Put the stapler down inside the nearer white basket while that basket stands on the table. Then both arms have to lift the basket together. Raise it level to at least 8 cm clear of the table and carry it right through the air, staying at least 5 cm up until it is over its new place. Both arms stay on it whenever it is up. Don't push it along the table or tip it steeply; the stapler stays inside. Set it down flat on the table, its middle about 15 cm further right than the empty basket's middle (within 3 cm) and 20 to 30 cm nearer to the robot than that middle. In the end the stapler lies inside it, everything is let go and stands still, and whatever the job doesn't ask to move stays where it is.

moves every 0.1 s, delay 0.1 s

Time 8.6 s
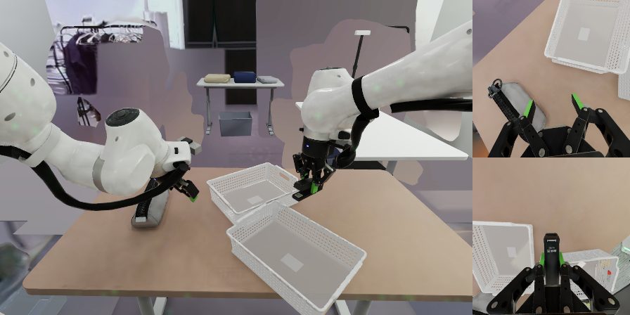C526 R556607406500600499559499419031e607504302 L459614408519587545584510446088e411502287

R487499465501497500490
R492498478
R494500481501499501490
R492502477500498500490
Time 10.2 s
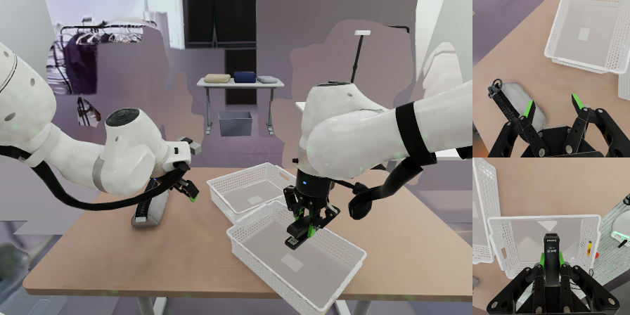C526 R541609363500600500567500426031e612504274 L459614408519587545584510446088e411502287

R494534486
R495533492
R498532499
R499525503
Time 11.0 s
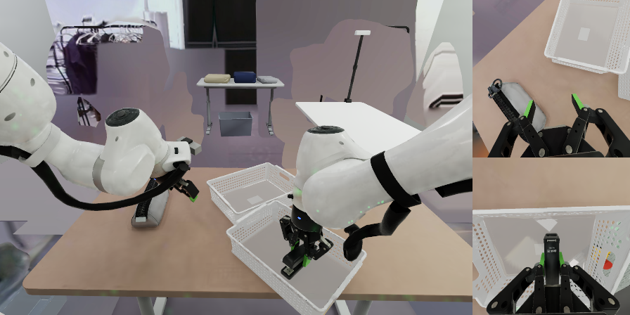C526 R540630359499600499567500426031e608503282 L459614408519587545584510446088e411502287

R499502503501500499521
R499501501501500499521
R499501501500500499521
R499501501500500500514
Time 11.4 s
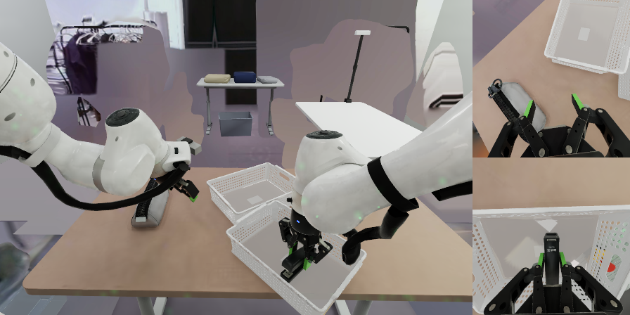C526 R540632359500600500567500426043e607503283 L459614408519587545584510446088e411502287

R500486501 L513500492496502502493
R500472500 L525500483492504504493
R500475499 L521498488494502503495
R503479496 L517497490495502503490
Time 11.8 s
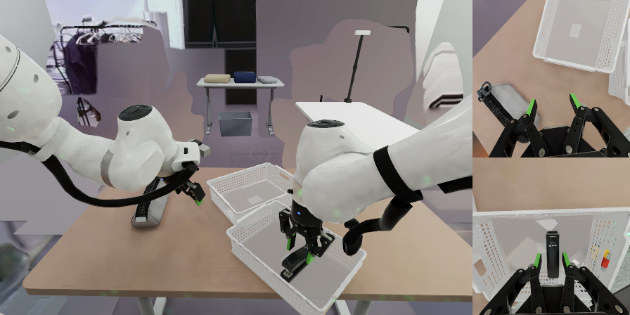C526 R540625360500600500567500426052e609503279 L466614404518591539581509442081e412502287

R506478497 L519501485493504505490
R508465496 L532499480491505506493
R504476495 L520498490494502503500
R513492492 L516501490494502503490
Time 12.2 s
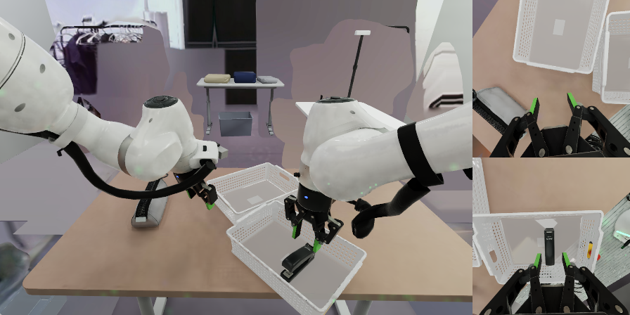C526 R542614358500600500567500426052e613505271 L475614398514595529578508437071e413502287

R524498489 L521501485492503504490
R531491484 L533498480491505505492
R518492487 L520498490494503503500
R518500489 L516500490494502503491
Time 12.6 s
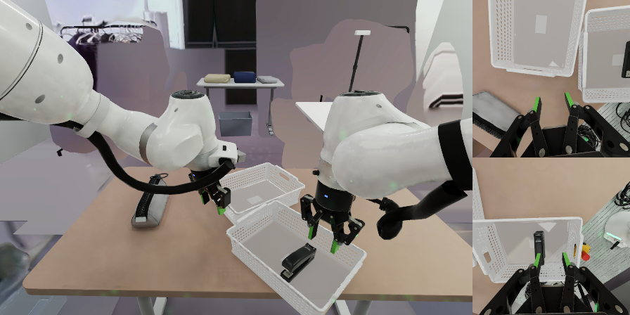C526 R551611354500600500567500426052e619508261 L485614391509598518574505433060e416502290

R522505489 L520500486493503504492
R526503487 L527498484493504504495
R519501488 L520499489494502503500
R508501494 L507500496497500502500
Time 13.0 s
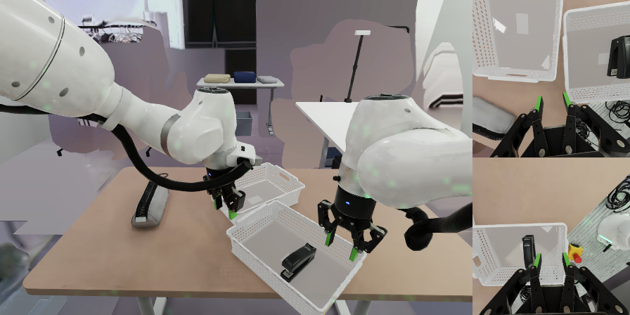C526 R560612349500600500567500426052e624512253 L493614385505599509570503429052e419503294

R508501496 L508499495497501501500
R509501495 L509499494497502502500
R511501494 L510500494497501502500
R509501495 L509500496498501501500
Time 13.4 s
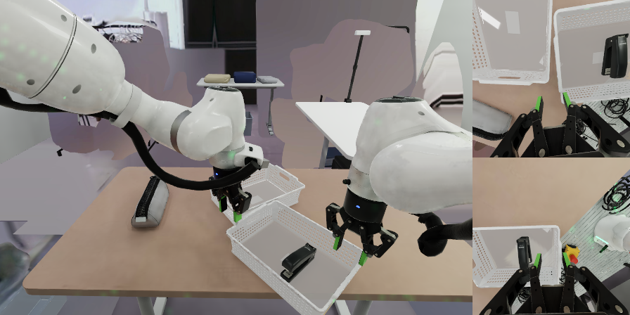C526 R564612347500600500567500426052e626514249 L497614383503600504569501428052e421503296

R507501496 L505500496498501501500
R507500497 L505499496498501501500
R507500497 L507499496498501501500
R507500497 L507500496498501501500
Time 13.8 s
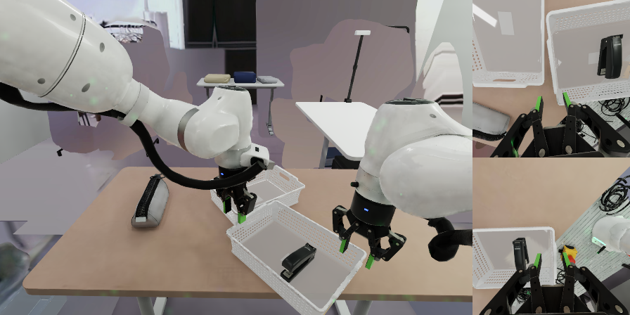C526 R567612345499600500567500426052e628516246 L499614381501600502568501426052e422504298

R505501498 L505500497
R503500499 L502499499
hold
hold
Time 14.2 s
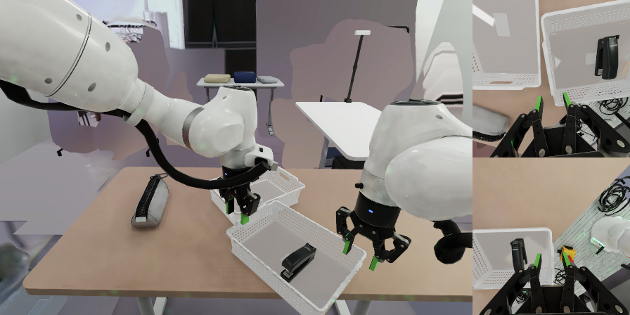C526 R568612344500600500567500426052e628517245 L501614381501600500567500426052e423504300

hold
R501514500 L500512499
R501527501 L500525499
R500530502 L501529500
R499521502 L501521502
R499508501500500500460 L500507501500500501460
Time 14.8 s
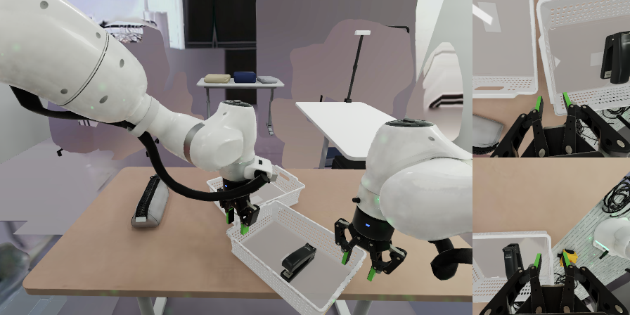C526 R569621344500600500567500426052e627515247 L501623380501600500567499426052e425505302

R499503500501500500460 L499503500500500501460
R499501500501500500460 L500501501500500500460
R499501500500500500462 L500500501500500500462
R499501500500500500472 L500500501500500500472
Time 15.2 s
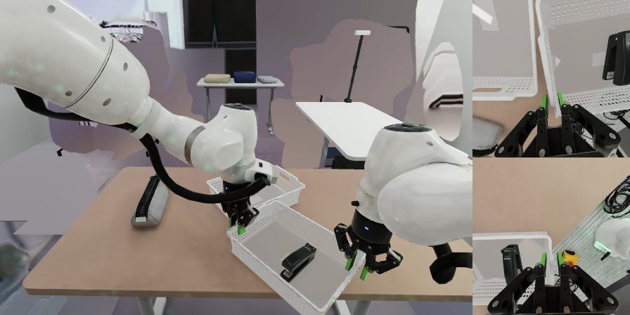C526 R569623344500600500567500426023e627515248 L501624380500600500567500426023e425505303

R499500500500500500482 L500500501500500500482
R500500500500500500488 L500500501500500500488
R500500500500500500488 L500500501500500500488
R500492500500500500488 L500492501500500500488
R501484499 L501484500
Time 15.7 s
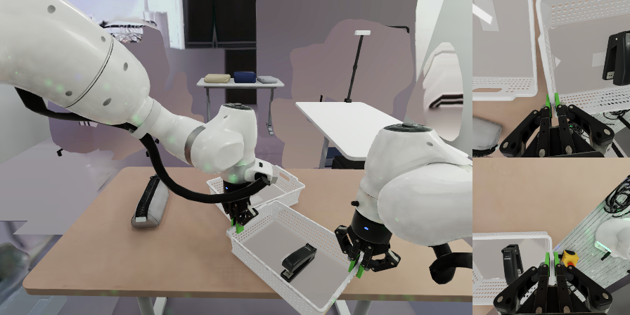C526 R569623345500600500567500426012e627515247 L501624380500600499567500426012e425505303

R502469498 L502469499
R503460497 L503461498
R504457497 L503458498
R504459498 L503460498
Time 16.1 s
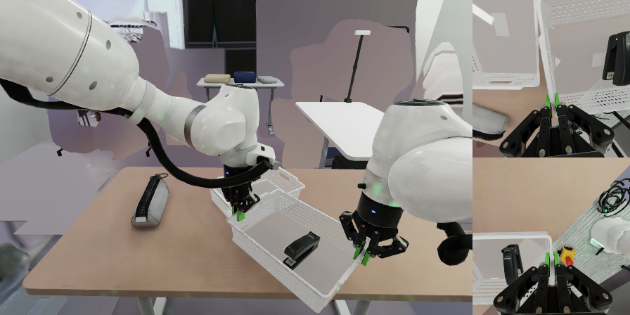C526 R569610344500600501567501426012e629519242 L502611380500600500567500426012e423504299

R503467498 L503467498
R503472498 L502473498
R502486499e496503496 L502487499
R502495499e496501497 L501496500
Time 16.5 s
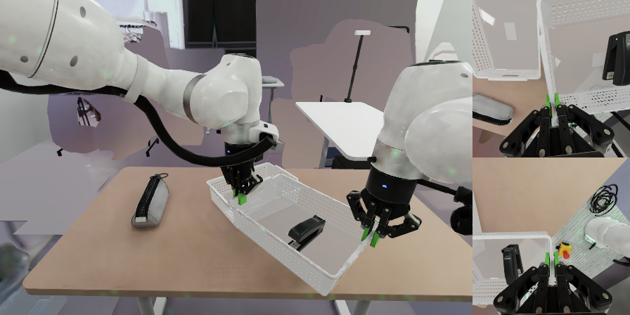C526 R570597344500600501567501426012e630521239 L502598379500600499567500426012e421503295

hold
hold
hold
hold
R511500511500492500490 L502499491501492500490
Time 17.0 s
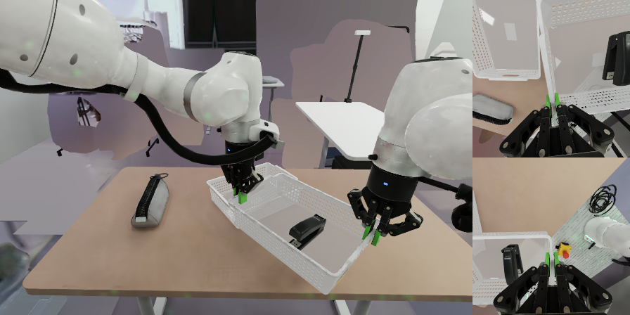C526 R570597344500600500567500426012e629521239 L503598379500600499567499426012e421503295

R521499522500484500490 L503499483501485500490
R516500517499489500490 L503499487501490500490
R513500518499490500490 L503500488500489500490
R517499523500484499490 L505500483499483500490
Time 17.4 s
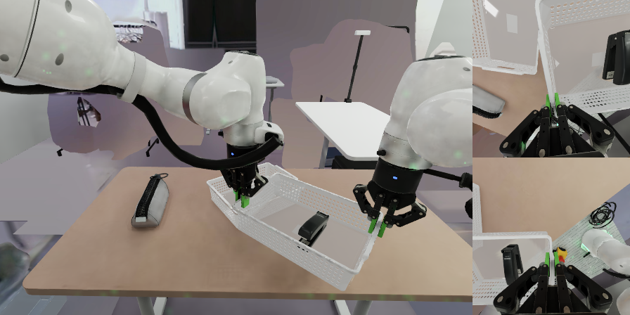C526 R576596350500600500579500438012e629519243 L504598374500600500578500438012e420503291

R521500530499481500490 L510499477501482501490
R519500531499482500490 L511499477501482501490
R516501530500482500490 L512502478500482500490
R514503530500482500490 L514503478500481500490
